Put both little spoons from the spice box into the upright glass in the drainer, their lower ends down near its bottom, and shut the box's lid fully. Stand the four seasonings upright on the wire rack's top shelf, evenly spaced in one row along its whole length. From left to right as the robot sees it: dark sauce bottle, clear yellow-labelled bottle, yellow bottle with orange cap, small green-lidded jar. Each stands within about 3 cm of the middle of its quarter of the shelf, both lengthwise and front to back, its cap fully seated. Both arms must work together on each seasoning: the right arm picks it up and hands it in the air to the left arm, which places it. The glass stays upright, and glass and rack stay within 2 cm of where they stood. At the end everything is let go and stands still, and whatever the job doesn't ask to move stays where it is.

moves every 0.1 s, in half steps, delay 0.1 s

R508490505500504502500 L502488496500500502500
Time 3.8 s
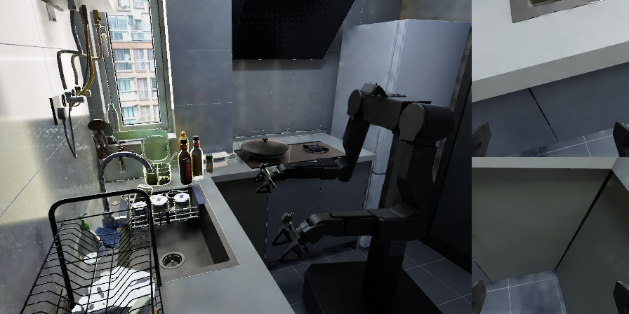C520 R526666585415553502493484599099e644641600 L535663451417554485490513599099e653641455

R517478509498510504500 L509478493502500504500
R539448521497520512500 L515440483501500510500
R560432528495530516500 L524416474501500514500
R580412532492536522500 L535388458499500520500
R586394538494540526500 L539372455500500524500
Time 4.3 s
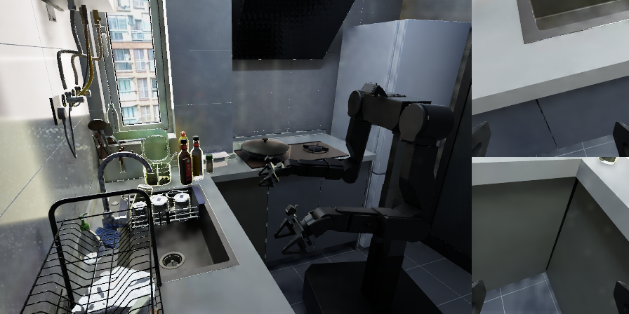C520 R534655591413547517511485598099e651643596 L537652449414549486491511599099e655641452

R589382544496542528500 L539358455500500526500
R587382544496544528500 L539358457498500524500
R587384544498542526500 L539358457498502526500
R587388542500540526500e532498474 L541362457500502526500
R583400544502538524500e522498496 L543366455500500524500
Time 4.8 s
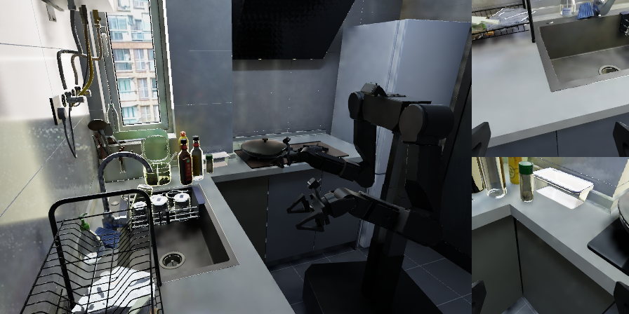C520 R554629603418528550550493586099e664644583 L545620439406532489491506599099e661638444

R568410529505528520500 L543364459500500524500
R554428524503524516500 L539360459498502524500
R547444521501520514500e500500504 L537358459498502524500
R533466514499514508500e496500524 L531364462498500524500
R516470507506504506500 L528378468498500524500
